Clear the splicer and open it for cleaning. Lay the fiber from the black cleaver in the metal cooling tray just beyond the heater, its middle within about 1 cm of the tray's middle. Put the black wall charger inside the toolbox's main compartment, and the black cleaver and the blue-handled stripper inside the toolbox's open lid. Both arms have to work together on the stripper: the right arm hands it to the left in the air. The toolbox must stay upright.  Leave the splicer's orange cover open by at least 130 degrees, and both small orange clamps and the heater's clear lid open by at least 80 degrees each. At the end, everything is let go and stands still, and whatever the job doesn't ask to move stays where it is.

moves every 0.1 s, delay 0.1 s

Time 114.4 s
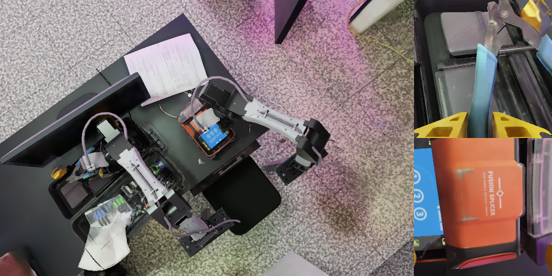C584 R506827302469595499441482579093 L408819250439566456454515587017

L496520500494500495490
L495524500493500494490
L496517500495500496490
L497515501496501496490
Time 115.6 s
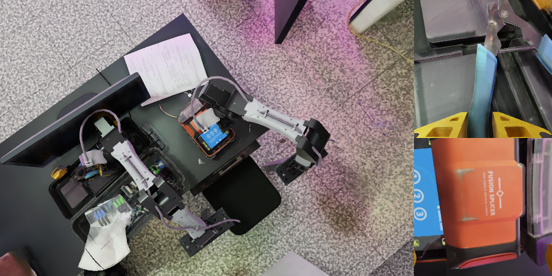C584 R506827302469595499441482579093 L406831251445567449455528585017

L500514498498501498490
L501515497498501498490
L502512496497501498490
L504511495496501497490
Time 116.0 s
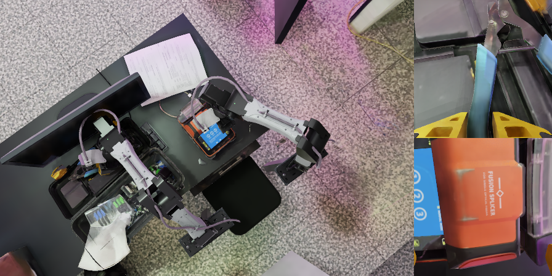C584 R506827302469595499441482579093 L404832252445567450454525585017

L504510495496502497490
L504510495496502497490
L504509495496501497490
L504508495497501497490
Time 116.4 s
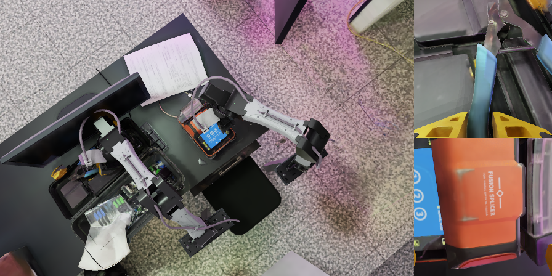C584 R506827302469595499441482579093 L404833251445567450455526585017

L503506496497501498490
L502505497
L501501499499501500514
L500500500500500500513
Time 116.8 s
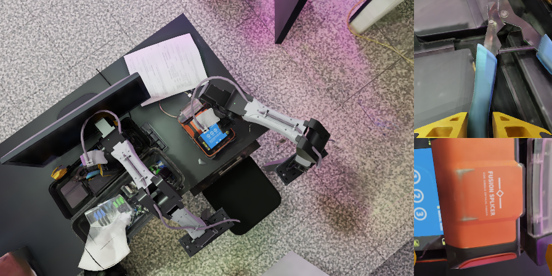C584 R506827302469595499441482579093 L405835250446567449456529585017

L500500500500500500510
hold
hold
hold
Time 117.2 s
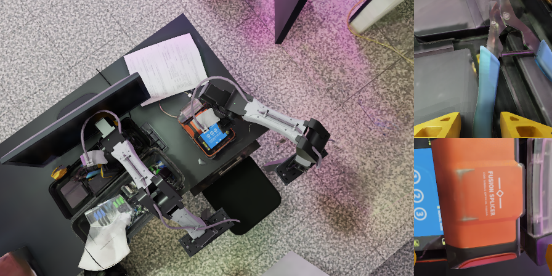C584 R506827302469595499441482579093 L405835250446566449456529585028

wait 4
R502503500 L501494501502500501500
R503506499 L501489501503500503500
R503509499 L502483501504500504500
R503508499500501501500 L504477501505500505500
R502507500 L504470501506500506500
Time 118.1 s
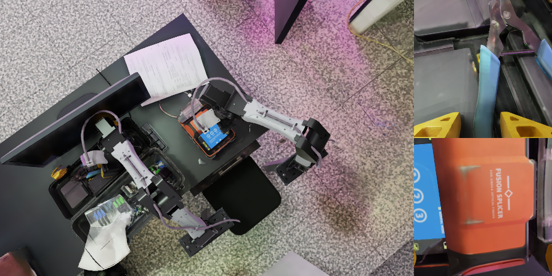C584 R507830301470595499441482579093 L405835250446566449456529585028

R502508500 L505467501507500506500
R502511500 L507467501507500506500
R503514499 L509469500506501505500
R506514496498501497500 L511468499507503505500
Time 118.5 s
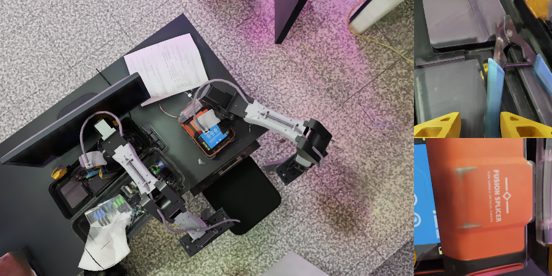C584 R506830302466594501442478578093 L406828250443566452455523586028

R510513492497501496500 L514467498507504504500
R512512490497501495500 L518465497507509503512
R514512489497501495500 L521465498508513501512
R514512490497501495500 L527466497508519498518
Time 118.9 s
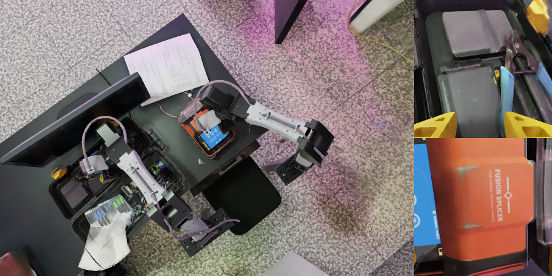C584 R506831301465594502442477578093 L409820247438566457456516589037

R512511490497501495500 L531468497507523496513
R508506492498501497500 L533470497506526495518
R507505492498501497500 L533472499506528494513
R507505493498501497500 L533474499506529494518
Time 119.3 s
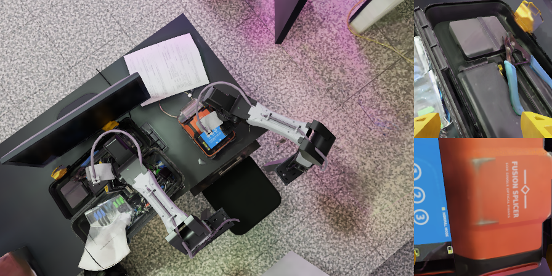C584 R508832301466594502442477578093 L416809243432569475474508596061

R507505493498501496500 L533475499506529494513
R507502492498501496500 L535476498505529494518
R507499492498501496500 L534478496505528493513
R508496491498501497500 L530485495503524492512
